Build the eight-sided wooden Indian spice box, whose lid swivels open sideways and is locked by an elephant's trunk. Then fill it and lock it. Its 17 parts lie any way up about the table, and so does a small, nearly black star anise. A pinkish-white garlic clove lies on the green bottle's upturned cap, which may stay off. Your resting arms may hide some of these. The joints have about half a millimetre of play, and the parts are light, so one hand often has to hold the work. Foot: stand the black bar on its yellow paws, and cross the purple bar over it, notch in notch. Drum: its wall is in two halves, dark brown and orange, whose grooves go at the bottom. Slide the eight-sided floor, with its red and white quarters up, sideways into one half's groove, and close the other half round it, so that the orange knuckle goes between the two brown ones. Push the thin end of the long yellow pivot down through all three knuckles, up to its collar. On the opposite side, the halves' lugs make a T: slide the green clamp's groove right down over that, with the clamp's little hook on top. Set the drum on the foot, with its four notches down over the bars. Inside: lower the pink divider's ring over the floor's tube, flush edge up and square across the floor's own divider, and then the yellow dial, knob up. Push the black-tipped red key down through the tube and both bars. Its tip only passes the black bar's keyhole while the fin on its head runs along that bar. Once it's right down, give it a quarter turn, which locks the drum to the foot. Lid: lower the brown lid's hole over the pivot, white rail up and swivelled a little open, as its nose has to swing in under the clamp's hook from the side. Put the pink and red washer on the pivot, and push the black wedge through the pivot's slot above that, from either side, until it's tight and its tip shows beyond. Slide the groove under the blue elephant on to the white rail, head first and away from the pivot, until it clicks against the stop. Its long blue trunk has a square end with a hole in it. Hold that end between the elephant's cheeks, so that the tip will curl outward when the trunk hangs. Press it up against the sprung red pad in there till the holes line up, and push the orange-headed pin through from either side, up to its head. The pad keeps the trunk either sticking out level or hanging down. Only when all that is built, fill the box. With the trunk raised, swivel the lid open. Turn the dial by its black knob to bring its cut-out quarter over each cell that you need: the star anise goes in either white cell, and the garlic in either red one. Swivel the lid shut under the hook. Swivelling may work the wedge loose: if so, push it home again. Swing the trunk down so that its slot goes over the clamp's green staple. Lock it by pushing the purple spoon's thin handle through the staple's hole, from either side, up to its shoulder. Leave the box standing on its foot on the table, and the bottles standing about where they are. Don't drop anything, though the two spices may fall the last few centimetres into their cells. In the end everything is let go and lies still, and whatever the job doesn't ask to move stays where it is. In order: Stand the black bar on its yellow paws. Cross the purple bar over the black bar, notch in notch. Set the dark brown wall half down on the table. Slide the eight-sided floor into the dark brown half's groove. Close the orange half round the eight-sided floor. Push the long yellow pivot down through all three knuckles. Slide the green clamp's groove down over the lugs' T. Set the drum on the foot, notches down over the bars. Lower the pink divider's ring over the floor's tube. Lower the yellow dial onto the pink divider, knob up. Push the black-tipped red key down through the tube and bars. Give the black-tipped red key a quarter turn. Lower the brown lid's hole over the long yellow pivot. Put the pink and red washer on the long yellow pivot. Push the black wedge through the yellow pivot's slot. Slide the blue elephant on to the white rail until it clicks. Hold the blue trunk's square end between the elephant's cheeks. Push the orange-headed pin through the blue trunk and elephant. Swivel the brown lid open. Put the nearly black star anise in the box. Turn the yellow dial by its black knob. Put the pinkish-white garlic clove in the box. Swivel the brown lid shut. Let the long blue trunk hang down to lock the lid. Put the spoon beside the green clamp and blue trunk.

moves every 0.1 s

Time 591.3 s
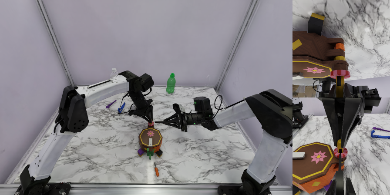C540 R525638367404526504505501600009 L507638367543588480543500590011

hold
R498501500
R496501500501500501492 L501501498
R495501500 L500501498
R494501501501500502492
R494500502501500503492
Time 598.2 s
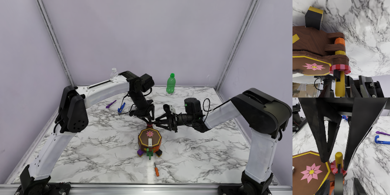C540 R514640368403524503504501600028 L508637366544587478543500590030

R501499498 L499501503
R500498499 L499501504
R500497499 L499501504
R500497499 L499501504
R500497499 L499501503
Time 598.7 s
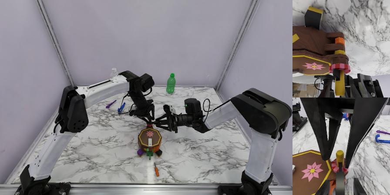C540 R514640368403524503504501600028 L508637366545587478544500590030

R500497499 L499502503
R500497499 L499501503
R500498499 L499501502
hold
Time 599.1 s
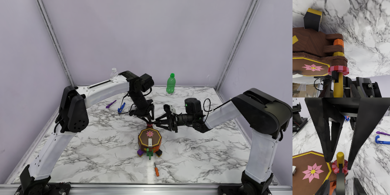C540 R514640367403524503503501600028 L508638367544587478543500590030

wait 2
R504500500 L496495502
R509499501 L493490504500499500500
R513498501 L488483508
R515497500 L483479510501499501500
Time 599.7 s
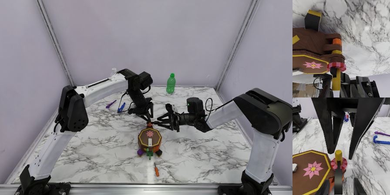C540 R517638368403523504504500600028 L506635369545587480543499590030

R515497500498501498500 L474482515503499502500
R514497500497502497500 L466489518505499504500
R511499501496503496500 L465497517505500506500
R509499502494505494500 L461496518507500506500
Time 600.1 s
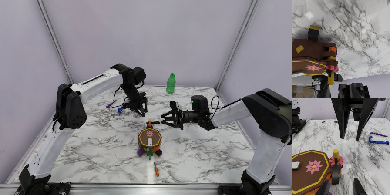C540 R521635369403523506507501600028 L498633376544588483541497591030

R507500505491508492500 L459490517509500506500
R506500508490510491500 L456488517511500506500
R505501510492510492500 L466485513510501504500
R505499513491512491500 L466485514511501505500
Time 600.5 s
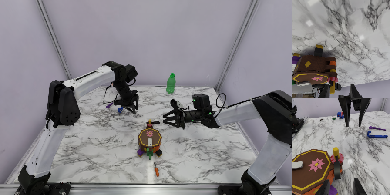C540 R523634369405530510512507599028 L486633381538592489540495592030

R505496516491513491500 L464487515511501505500
R506491517491515490500 L457491515511501507500
R504490516493512492500 L464490513509501505500
R506492513492513491500 L464488514511501505513
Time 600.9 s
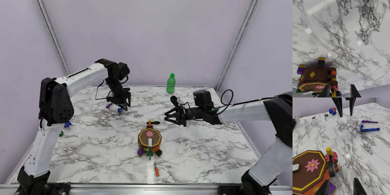C540 R525632371408537517522511597028 L475633386533594494540492591033

R507495511491514490500 L463489512511502506513
R510495510490515489500 L457491511511502508508
R507494509493512491500 L465489510510501506500
R509494508493513491500 L463490511510501506500
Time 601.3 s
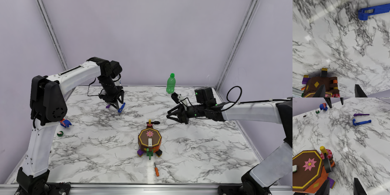C540 R528630373414545524534516593028 L465632389527596500541489591042

R511496506493513490500 L461492509509501507500
R513495505492515489500 L455494508509501509500
R509493505495512491500 L463493507509501507500
R511492504495512491500 L462493506509501508500
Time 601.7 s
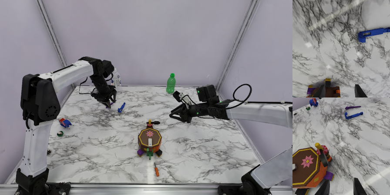C540 R532629373420553529544518588028 L453633392521598504541488590042

R514495502494513490500 L461494504509502508500
R517494501493515489500 L454496504509502510500
R513493502495512491500 L462495503508501508500
R514493501495512490500 L461496503508502509500
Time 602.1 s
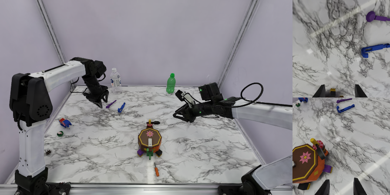C540 R537627372428560534555519582028 L441634392514599507543487590042

R517495499495513489500 L461498501507502509500
R521495497494515488500 L454502498507502511500
R517494498496512490500 L462499499507501509500
R519494498496513490500 L461499498507502510500
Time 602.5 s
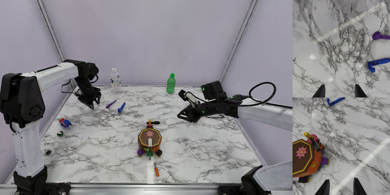C540 R542626370437567538564518575028 L430636391507599509544489589042

R521497497496513489500 L462499497507502510500
R525498494495515487500 L455503494506502511500
R520496496497512490500 L462501495505501510500
R522495496497512489500 L462501494505502510500
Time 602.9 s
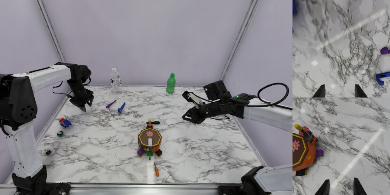C540 R548626367446574541572515567028 L419638389500599510545491589042

R525495495497513488500 L462502492505502511500
R529495493497515487500 L456505487504502512500
R523494495498512489500 L463501491505501511500
R525494493498513488500 L464501490505502511500
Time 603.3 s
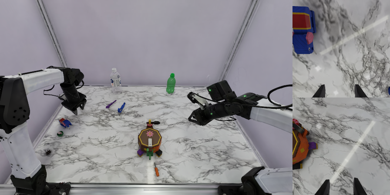C540 R555626364457579544580511559028 L408641386492599511546494588042

R526495493498513488500 L466502489504502511500
R527495492498513488500 L464504485503502511500
R526493493499512488500 L464503487503501511500
R519494497500509491500 L475500492503501509500
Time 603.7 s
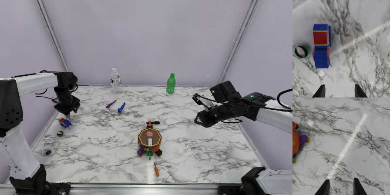C540 R561626360468583545585505552028 L399643381486598510547498588043

R512495500500506493500 L481501495503502508500
R507495503500504495500 L484503495503502507500
R505495504501503495500 L483505493502501507500
R504494505501503496500 L483503493502500506500
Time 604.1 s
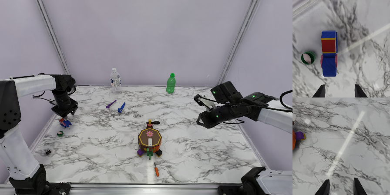C540 R563626359471585545587503550028 L396646380483598510549500587043

R503494506502503496500 L485501496503500506500
R501495506501503497500 L486500496503500506500
R501499504 L487500495503500506500
R501502501 L487501495503500505500
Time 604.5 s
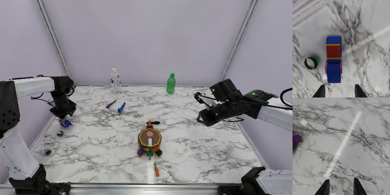C540 R564624361474584547588500548028 L393647379481598510549501587043

R501502500 L488500495503500505500
L490498497503500505500
L493496498503500504500
L494496498503500504500
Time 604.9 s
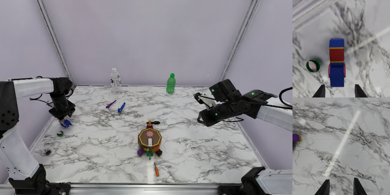C540 R564624361475585547588500547028 L392648378480597510549501587043

L494496498502500504500
L494496497502500504500
L495496498502500503500
L497497498
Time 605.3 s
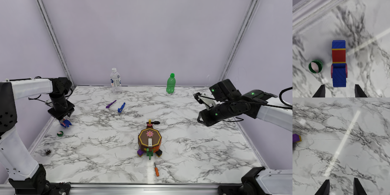C540 R564624361475585547588500547028 L391647378477597512549501587043

L498499500
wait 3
L500502499
L501502499
L501502499
hold
hold
L499509502
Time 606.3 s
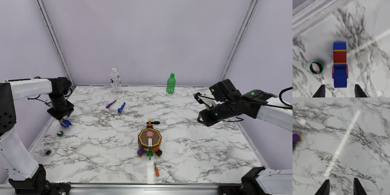C540 R564624361475585547588500547028 L390647378476596513549500587043

L497515503
L496520504499500501500
L496519504
L497517505
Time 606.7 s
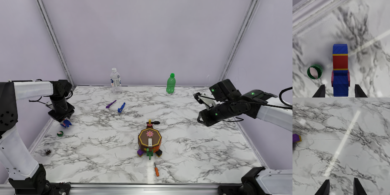C540 R564624361475585547588500547028 L390651378476596512549501587043

L497514504
L496512504
L496513503
L496513503
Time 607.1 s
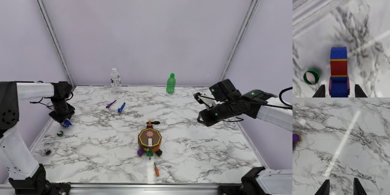C540 R564624361475585547588500547028 L389654379476596513549500587043

L496513502
L497511502
L498508501
L499506501
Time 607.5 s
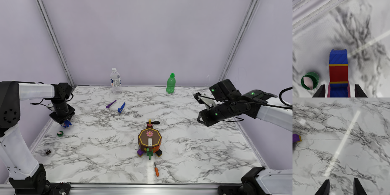C540 R564624361475585547588500547028 L388655379476596513549500587043

L499505501
L499505500
L499505500
L499504499
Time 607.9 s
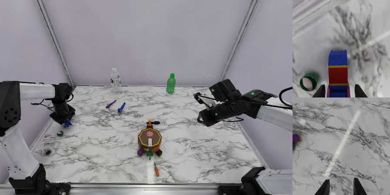C540 R564624361475585547588500547028 L388656379476596512549501587043

L499502500
hold
hold
hold
L500500500501500500474
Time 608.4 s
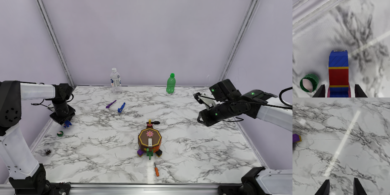C540 R564624361475585547588500547028 L388657379476596512549501587038

L500500500501500500474
L500500500500500500484
L500500500500500500491
L500500500500500500491
L500500500500500500491
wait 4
L508488501
L516476503500500499490
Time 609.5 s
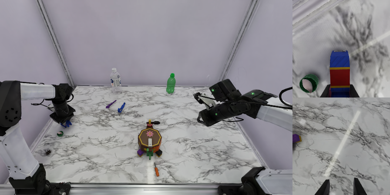C540 R564624361475585547588500547028 L388657379476596512549502587027

L531475506
L543476510
L552482511502500498490
L538489506
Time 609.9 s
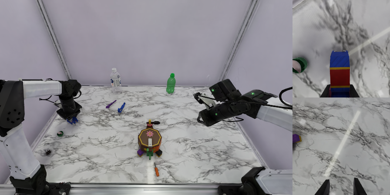C540 R564624361475585547588500547028 L399652382477596514552500586027

L535492503499497498490
L538493502499496498490
L548492504500497498490
L541492503
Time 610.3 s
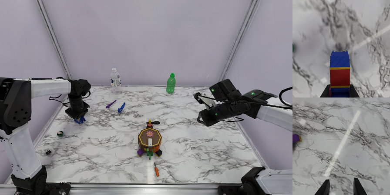C540 R564624361475585547588500547028 L410652383478597513551501586027

L540492500
L540492497500497499490
L546492497500496499490
L539492497
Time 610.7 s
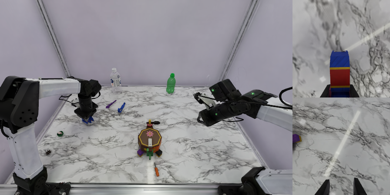C540 R564624361475585547588500547028 L421652383478597513551500586027

L539493494
L538493491500497500490
L544493490500497500490
L537493491
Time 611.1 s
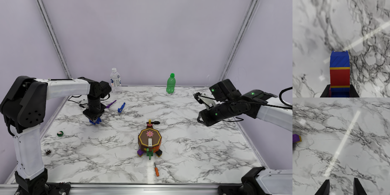C540 R564624361475585547588500547028 L433652381478597513551500586027

L538493488
L537493486501496501490
L538493486501496501490
L539494484501497501490
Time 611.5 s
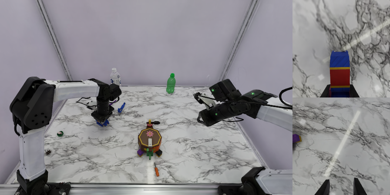C540 R564624361475585547588500547028 L443652378478597513551500586027

L535494483
L528493485500497501490
L523494487500497501490
L518496489500497501490
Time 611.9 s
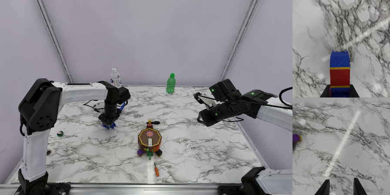C540 R564624361475585547588500547028 L452652374478597514551499586027

L515497490
L513497491
L511498494
L509499495
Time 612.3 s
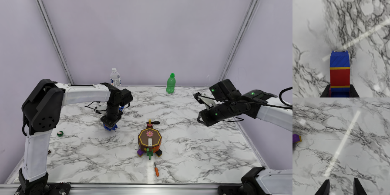C540 R564624361475585547588500547028 L454654372477597513550500587027

L507501496
L507502497
L507502497
L506501497
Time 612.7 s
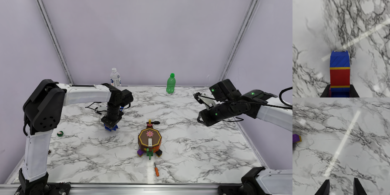C540 R564624361475585547588500547028 L455655372477597513549500587027

L505500496
L504499495
L504499495
L504499495
L504499495
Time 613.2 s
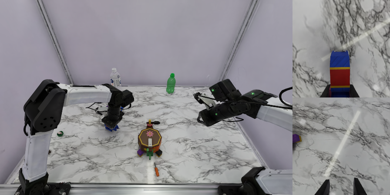C540 R564624361475585547588500547028 L456655372478597514549499587027

L502499497
L500499498
L499498500
L499497500
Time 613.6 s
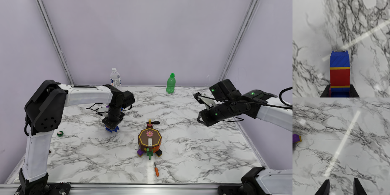C540 R564624361475585547588500547028 L456655371477596513549500587027

L500497501
L501498502
L501498502
L501499502
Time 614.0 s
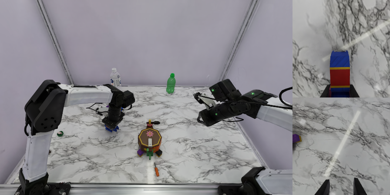C540 R564624361475585547588500547028 L456655371476596513549500587027

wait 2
L501502501
L501504501
L501507501
L501509501
L501508501
L500507500
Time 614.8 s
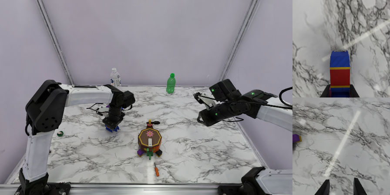C540 R564624361475585547588500547028 L456655371477596513549500587027

L499506500
L499506499
L499506499
L499506498
